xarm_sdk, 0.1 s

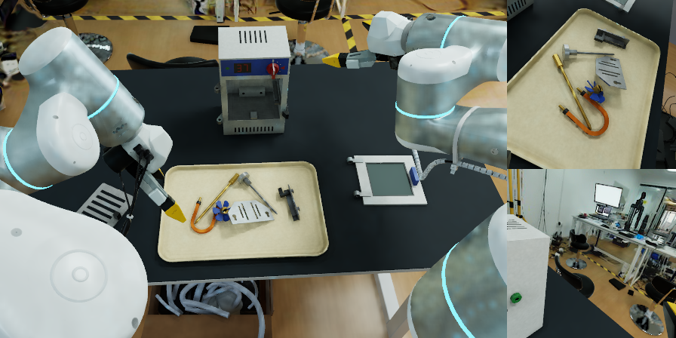R 952 -227 239, 73 60 -33, 68 -71 20, 140. L 596 173 102, -2 -44 -90, -88 -41 22, 140. Camera 76 26 857, 62 -3 -79, -4 -100 1
right.set_servo_cartesian([951.6, -226.9, 238.8, 149.2, -67.4, 72.4])
right.set_gripper_position(850)
left.set_servo_cartesian([596.0, 173.3, 102.1, 165.9, -22.6, -59.7])
left.set_gripper_position(850)

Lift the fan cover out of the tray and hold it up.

right.set_servo_cartesian([896.4, -164.8, 223.8, 151.7, -60.4, 82.6])
left.set_servo_cartesian([595.3, 173.2, 101.8, 165.9, -22.6, -59.7])
